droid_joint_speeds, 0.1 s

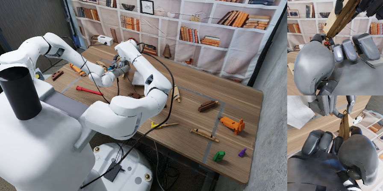R joints 7 -12 -65 -89 55 -58 -40, 668 165 266, 17 72 -67, -80 50 33, 33, tips -61 -143 232, -61 -190 232, -28 -136 138, -7 -141 132, 7 -152 120. L joints -27 36 130 -101 120 -21 -63, 660 210 208, 69 43 58, 70 -61 -38, 11, tips -59 157 216, -61 179 218, -32 148 126, -15 158 120, 5 162 111. Camera -231 -439 965, 60 31 -73, 46 -89 0

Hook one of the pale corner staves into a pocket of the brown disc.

[-0.06, -0.03, 0.00, -0.05, -0.03, 0.02, -0.02, 1.00, 0.000, 0.000, 0.000, 0.000, 0.000, 0.000, 0.000, 0.000, 0.000, 0.000, 0.000, 0.000, 0.000, 0.000, 0.000, -0.01, 0.01, 0.00, -0.02, 0.01, 0.00, 0.01, 1.00, 0.000, 0.000, 0.000, 0.000, 0.000, 0.000, 0.000, 0.000, 0.000, 0.000, 0.000, 0.000, 0.000, 0.000, 0.000]
